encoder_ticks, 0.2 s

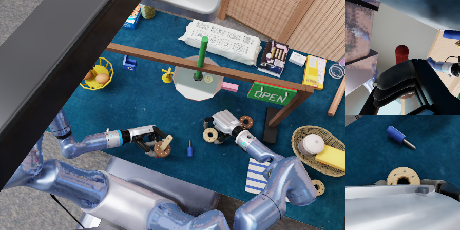R joints 50 -86 -9 -57 -112 57 44, 366 -162 23, -45 35 -82, 61 79 0, 57, tips -23 68 136, -29 143 136, -29 83 76, -47 87 73, -63 88 64. L joints -54 -99 21 -106 64 74 -34, 212 -8 100, -42 -90 7, 87 -42 -26, 18, tips 32 88 132, 37 127 130, 36 85 76, 53 87 71, 70 91 66. Camera 21 -129 1083, 32 13 -94, 36 -93 0
2614,1066,1942,1398,774,2691,2547,57,-23,68,136,-29,143,136,-29,83,76,-47,87,73,-63,88,64,1429,919,2286,843,2772,2889,1665,18,32,88,132,37,127,130,36,85,76,53,87,71,70,91,66

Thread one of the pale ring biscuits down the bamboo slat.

2637,1192,1959,1223,789,2674,2518,12,-23,68,137,-29,143,136,-29,83,76,-47,87,73,-63,88,64,1429,919,2286,843,2772,2889,1665,0,32,88,132,37,127,130,36,85,76,53,87,71,70,91,66
